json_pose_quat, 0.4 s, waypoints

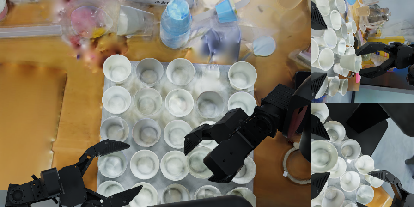R 183 -83 150, -26 40 -88, 83 56 1, 66. L 199 55 116, 17 -96 -24, -99 -17 0, 85. Camera 155 19 1060, 18 -3 -98, -15 -99 0
{"right": {"position": [0.183, -0.083, 0.150], "rotation": [0.215, -0.451, -0.858, -0.118], "gripper": 0.066}, "left": {"position": [0.199, 0.055, 0.116], "rotation": [0.396, 0.603, -0.507, 0.471], "gripper": 0.085}}

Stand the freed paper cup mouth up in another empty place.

{"right": {"position": [0.171, -0.106, 0.111], "rotation": [0.215, -0.458, -0.855, -0.115], "gripper": 0.061}, "left": {"position": [0.200, 0.056, 0.117], "rotation": [0.392, 0.607, -0.505, 0.472], "gripper": 0.086}}
